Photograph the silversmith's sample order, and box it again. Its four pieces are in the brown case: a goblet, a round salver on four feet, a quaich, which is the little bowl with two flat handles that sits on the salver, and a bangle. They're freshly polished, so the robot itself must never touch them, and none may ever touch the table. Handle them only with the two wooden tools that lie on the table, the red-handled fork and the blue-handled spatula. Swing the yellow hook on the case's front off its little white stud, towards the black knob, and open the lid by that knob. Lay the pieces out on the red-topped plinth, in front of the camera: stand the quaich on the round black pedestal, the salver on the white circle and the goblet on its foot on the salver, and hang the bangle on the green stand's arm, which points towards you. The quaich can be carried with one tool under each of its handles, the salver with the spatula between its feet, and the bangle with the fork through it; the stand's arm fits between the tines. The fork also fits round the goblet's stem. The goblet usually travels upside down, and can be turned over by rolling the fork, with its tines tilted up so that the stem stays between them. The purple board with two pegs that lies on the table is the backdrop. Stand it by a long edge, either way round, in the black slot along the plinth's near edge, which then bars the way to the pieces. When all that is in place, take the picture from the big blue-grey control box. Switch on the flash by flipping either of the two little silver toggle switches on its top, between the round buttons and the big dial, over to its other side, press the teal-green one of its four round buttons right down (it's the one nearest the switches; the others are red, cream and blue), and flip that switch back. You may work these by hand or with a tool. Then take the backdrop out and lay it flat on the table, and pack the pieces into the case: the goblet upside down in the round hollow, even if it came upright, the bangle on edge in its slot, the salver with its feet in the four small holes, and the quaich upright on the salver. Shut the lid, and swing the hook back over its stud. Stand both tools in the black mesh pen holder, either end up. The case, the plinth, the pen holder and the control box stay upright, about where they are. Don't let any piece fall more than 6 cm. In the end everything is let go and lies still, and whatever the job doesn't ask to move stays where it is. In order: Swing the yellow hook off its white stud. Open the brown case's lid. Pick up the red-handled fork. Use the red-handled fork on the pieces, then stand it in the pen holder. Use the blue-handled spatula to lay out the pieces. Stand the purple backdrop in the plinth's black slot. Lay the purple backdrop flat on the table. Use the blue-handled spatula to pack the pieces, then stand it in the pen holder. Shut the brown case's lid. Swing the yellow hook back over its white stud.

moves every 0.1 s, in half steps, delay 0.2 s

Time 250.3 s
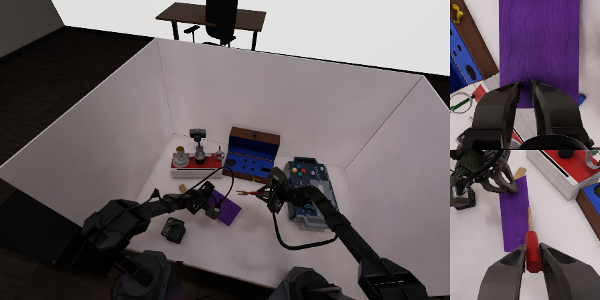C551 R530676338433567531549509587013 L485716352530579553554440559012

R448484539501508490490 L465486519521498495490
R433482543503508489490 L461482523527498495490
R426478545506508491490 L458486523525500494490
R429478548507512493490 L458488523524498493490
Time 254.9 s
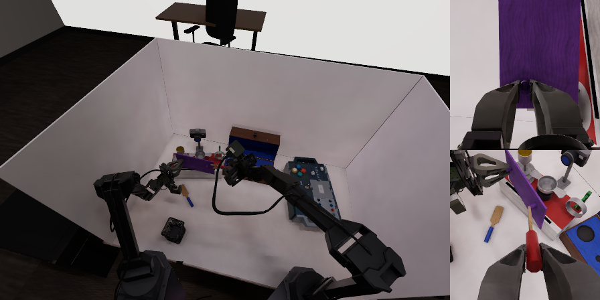C551 R502665359445568549566500575013 L452698391555498584497400500012

L499494496500478500490
L499490496501478501490
L496500496501480501490
L494506494499486501490
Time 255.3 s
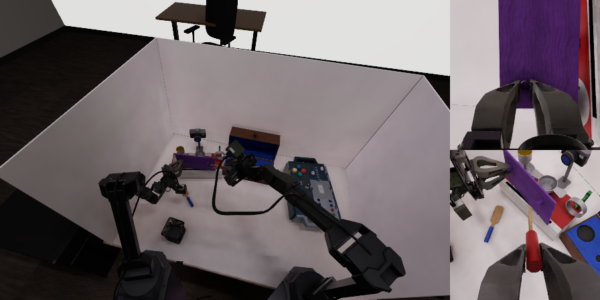C551 R502665359445568549566500575013 L452698392541498591497400499012

L493512493499488501490
L493518493499490501490
L497514494499494501490
L500516497
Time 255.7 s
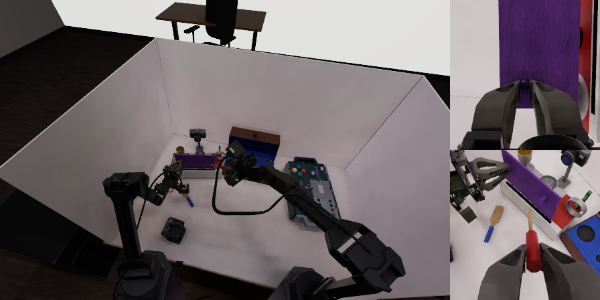C551 R502665359445568549566500575013 L451698392535498594497400499012

L497518500
L496516501
L496508501
hold
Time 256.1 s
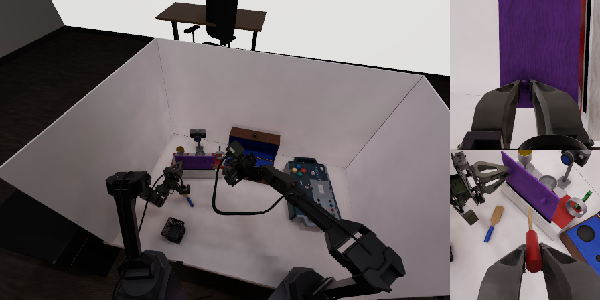C551 R502665359445568549566500575013 L451701392533499594497400500012

hold
hold
hold
hold
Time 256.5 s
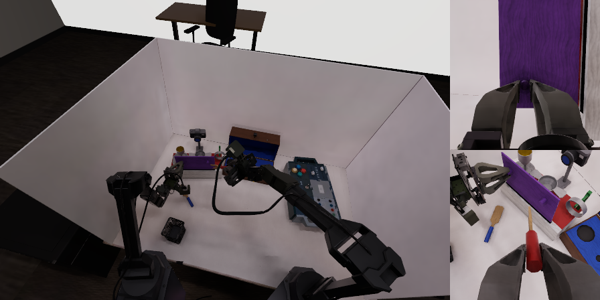C551 R502665359445568549566500575013 L451702392533499594497400500012

hold
hold
L496502501
L496504501503498500490
